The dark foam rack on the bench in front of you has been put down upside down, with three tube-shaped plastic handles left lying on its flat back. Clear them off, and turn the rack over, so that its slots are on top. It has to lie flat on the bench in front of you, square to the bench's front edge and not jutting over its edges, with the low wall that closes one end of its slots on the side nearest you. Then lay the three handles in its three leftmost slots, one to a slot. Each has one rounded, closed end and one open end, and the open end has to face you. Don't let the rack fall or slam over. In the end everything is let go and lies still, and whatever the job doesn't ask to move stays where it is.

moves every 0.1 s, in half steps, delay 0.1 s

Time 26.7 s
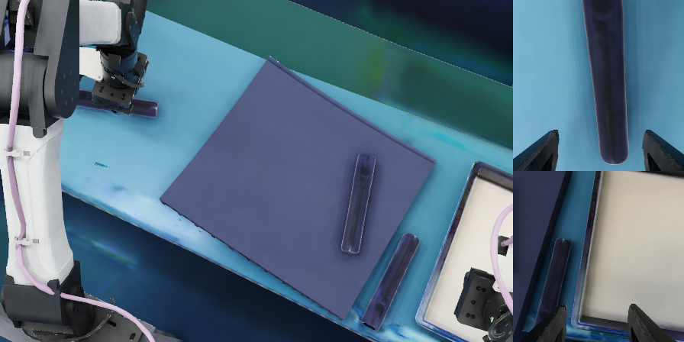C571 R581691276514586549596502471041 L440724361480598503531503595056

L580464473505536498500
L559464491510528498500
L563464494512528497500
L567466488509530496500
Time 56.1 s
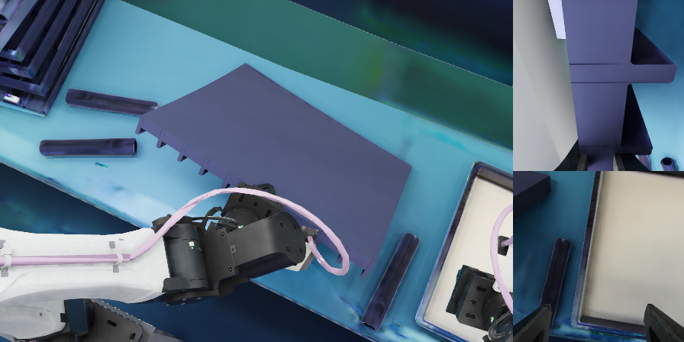C571 R581691276514586549596502471063 L504678306529570566459571443012

L491414528474490511490
L490412531474490511490
L490410531472492515490
L495424528479494512490
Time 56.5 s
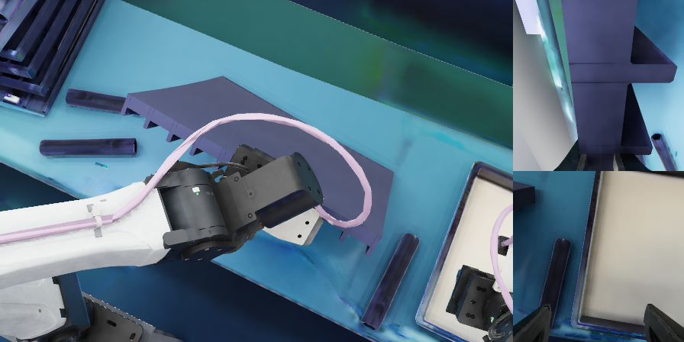C571 R581691276514586549596502471063 L502666310518583553456555429012

R471502509505500498500 L498436529480494509490
R442502517512500497500 L494452525480496509490
R418504523517500495500 L494454531477494512490
R442500517515502495500 L501456528487494506490
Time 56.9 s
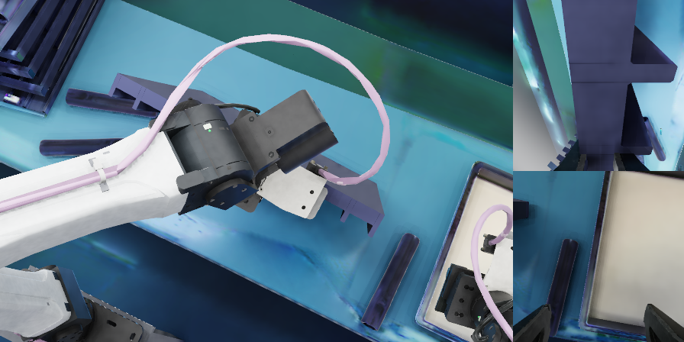C571 R573692277513584552597502474063 L500660313509591541454540421012

R451496522517508495500 L502454530488496503490
R450496525519510494500 L500458529486496504490
R427498528522508495500 L497456538481494506490
R452498519518508496500 L501462532488494503490
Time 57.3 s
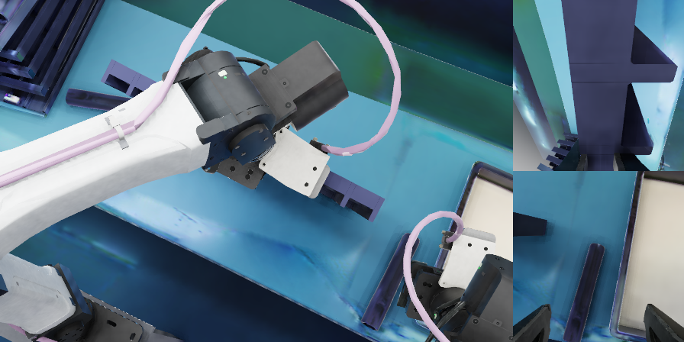C571 R561693280512580558597502477063 L500656317502595530454528416012

R458492523522512495500 L498468529486496504490
R455490527524514494500 L494474527483496505490
R431494531525510493500 L494472536480494509490
R456494524522512495500 L496476530487496506490
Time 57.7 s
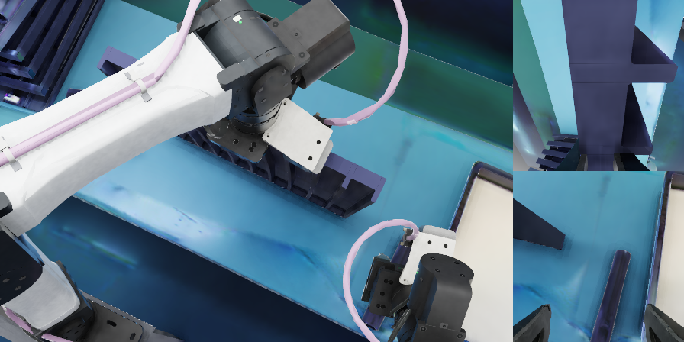C571 R549694284512575565598501480063 L499654321497598519455516412012

R462494523522516495500 L493480527485496507490
R458494523524518494500 L488484523482496508490
R433496527525512493500 L488486532476494511490
R459496521520514496500 L490488526484496507490
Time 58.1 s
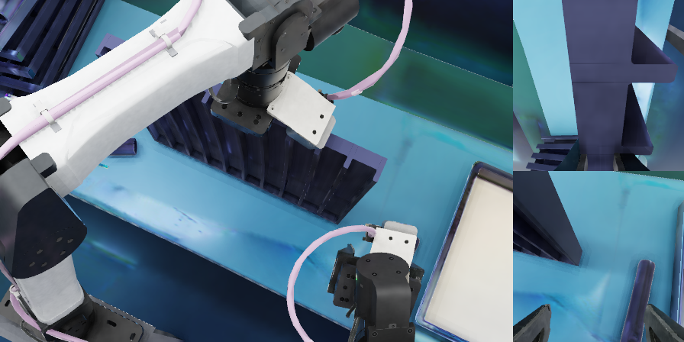C571 R538695287514570570598500481063 L499653325492599509457505410012

R466490522523518497500 L488488512491498504490
R458484529527518497500 L488486499
R434486534528512494500 L493484499
R452482535527512497500 L498484505
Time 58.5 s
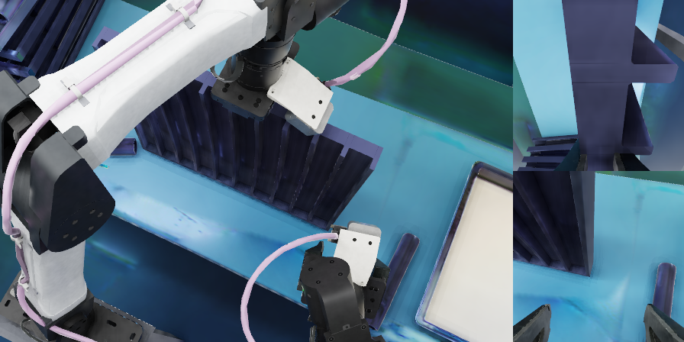C571 R529697288516566573598498480063 L497654326489599503457498410012

R455474542530514500500 L500484509
R451476542532514499500 L500486509
R432484544531512497500 L499490507
R449484534525510498500 L500494504
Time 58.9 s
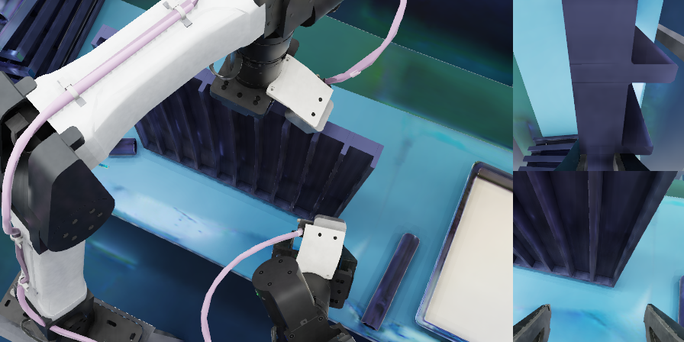C571 R518697293517559579598498480063 L497652326490599504457499410012

R455482537531518495500 L499494503
R454482540537524490500 L501496502
R446490537536522488500
R445488538539524489500
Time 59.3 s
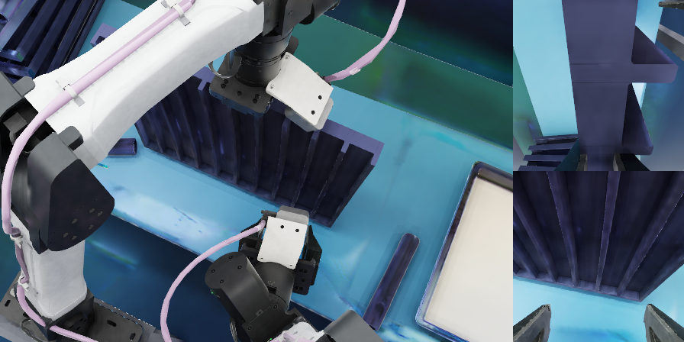C571 R507698299522548585597496477063 L498652327490599504457500410012

R456482539542526490500
R458484538539526489500
R477486523531522491500
R485486515526520490500
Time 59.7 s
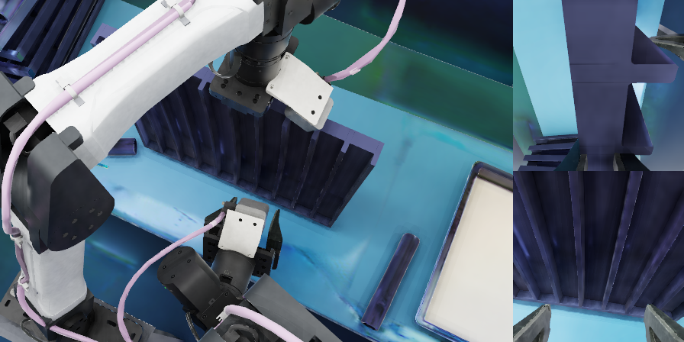C571 R498698306530534589595497469063 L498652327490599504457500410012

R490488511522518490500
R483492512519516489500
R484494507517512488500
R489496505515512489500
